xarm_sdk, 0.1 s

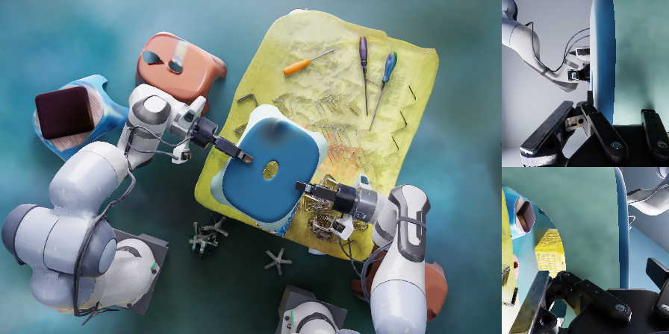R 404 -75 279, -5 100 2, 0 -2 100, 88. L 426 60 276, -19 -98 -2, 4 1 -100, 46. Camera 410 51 1592, 0 0 -100, 33 -94 0
right.set_servo_cartesian([403.7, -74.6, 279.1, 88.9, 0.0, -177.2])
right.set_gripper_position(850)
left.set_servo_cartesian([425.6, 59.5, 276.1, -91.0, 1.9, 169.2])
left.set_gripper_position(449)

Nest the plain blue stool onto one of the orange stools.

right.set_servo_cartesian([407.1, -78.1, 275.3, 89.9, 0.2, -177.8])
right.set_gripper_position(847)
left.set_servo_cartesian([427.0, 63.6, 278.0, -90.7, 0.9, 169.3])
left.set_gripper_position(56)
